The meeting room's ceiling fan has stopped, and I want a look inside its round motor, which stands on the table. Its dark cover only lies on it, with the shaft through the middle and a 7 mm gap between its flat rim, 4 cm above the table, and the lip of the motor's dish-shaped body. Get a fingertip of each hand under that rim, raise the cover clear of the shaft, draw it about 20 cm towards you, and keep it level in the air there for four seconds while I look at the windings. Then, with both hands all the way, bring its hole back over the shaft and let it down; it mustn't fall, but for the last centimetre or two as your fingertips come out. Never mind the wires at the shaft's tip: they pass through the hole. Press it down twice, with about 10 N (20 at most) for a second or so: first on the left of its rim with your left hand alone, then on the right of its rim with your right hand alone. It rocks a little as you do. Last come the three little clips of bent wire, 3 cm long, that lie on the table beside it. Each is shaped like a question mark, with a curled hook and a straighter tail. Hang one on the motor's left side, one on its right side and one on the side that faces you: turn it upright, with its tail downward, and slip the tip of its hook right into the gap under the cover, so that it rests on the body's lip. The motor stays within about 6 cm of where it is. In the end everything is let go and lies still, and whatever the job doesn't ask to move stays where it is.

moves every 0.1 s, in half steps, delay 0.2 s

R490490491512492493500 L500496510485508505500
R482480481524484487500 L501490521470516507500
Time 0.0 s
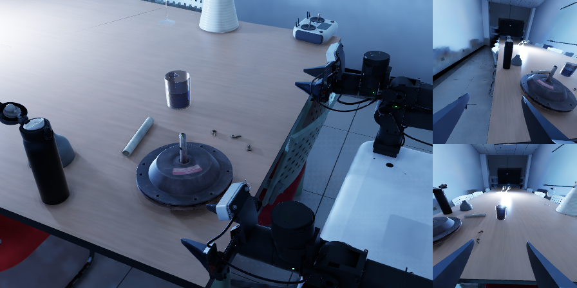C537 R557649521408505540540502592087 L491651389412511546545496589088

R457456465550468479500 L498474543446536520500
R437442454568454473500 L495464558427552532500
R418442448579446478500 L486466571422564543500
R409448448584442483500 L481470574425568548500
R401464450585440489500 L471480571434570554500
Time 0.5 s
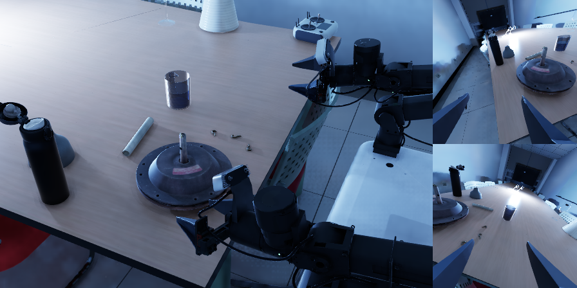C537 R548644515403514521516469594087 L490649397423523559564531570088

R396474453585438497500 L464484567441572558500
R394494453583438505500 L458496564452574563500
R392506454580436510500 L455504561460576565500
R394526453577436520500 L452518555471574569500
R398542452574434526500 L452528548481574572500
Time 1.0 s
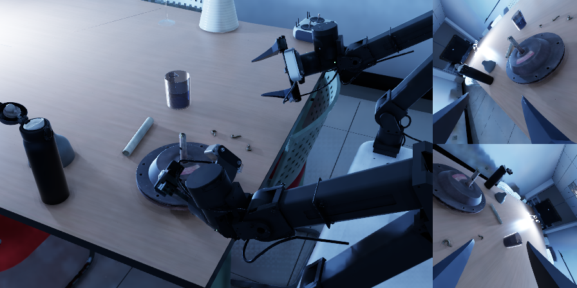C537 R523642505404522483472421554087 L481649412452534581564576506088

R409566450571434531500 L454540539491570574500
R417578450567434538500 L456546531499568576500
R444568458549448534500 L471540518504552561500
R466548469534462529500 L485530511508538545500
R483516484520480519500 L499510506508522527500
